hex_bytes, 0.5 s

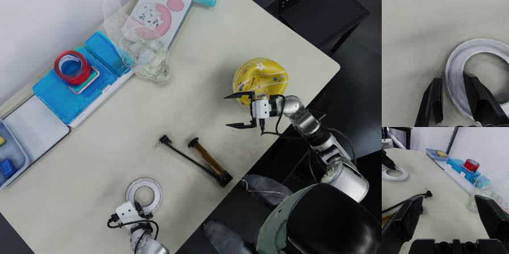R 102 782 292, -98 17 -2, -8 -36 93, 71. L -195 959 44, -36 67 64, 86 -2 51, 24. Camera 977, -1 95 30, 100 1 0

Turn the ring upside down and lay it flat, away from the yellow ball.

7D283279470B6E959719E83C8117AE7EE7F48076F8
